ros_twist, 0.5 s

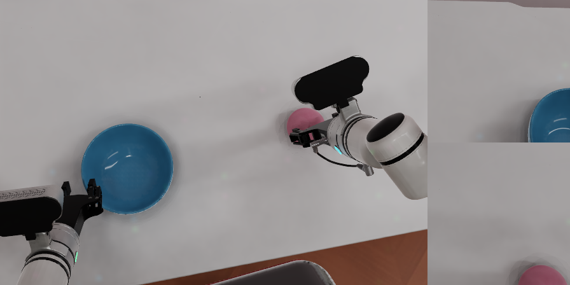R 330 -173 88, 34 6 -94, 19 -98 1, 62. L 300 213 92, 60 -11 -79, -9 -99 7, 34. Camera 109 36 1068, 22 -4 -97, -18 -98 0

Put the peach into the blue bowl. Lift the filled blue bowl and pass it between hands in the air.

right_twist: {linear: {x: 0.020, y: 0.005, z: -0.054}, angular: {x: 0.00, y: 0.00, z: 0.00}}
right_gripper: {position: 0.062}
left_twist: {linear: {x: 0.038, y: -0.005, z: -0.044}, angular: {x: 0.00, y: 0.00, z: 0.00}}
left_gripper: {position: 0.034}
